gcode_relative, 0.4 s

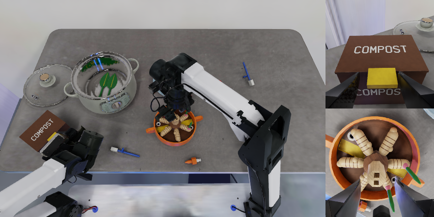R 300 -47 129, -1 -3 -100, 64 -77 2, 42. L 224 375 103, 52 79 -34, 84 -55 0, 50. Camera -3 3 739, 47 0 -88, -2 -100 0

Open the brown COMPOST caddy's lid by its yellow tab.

T1 G91 G1 X0.0 Y0.0 Z0.0 A0.0 B0.0 C0.0 S42.3
T2 G91 G1 X0.1 Y-0.2 Z-0.2 A0.0 B0.0 C0.0 S51.2
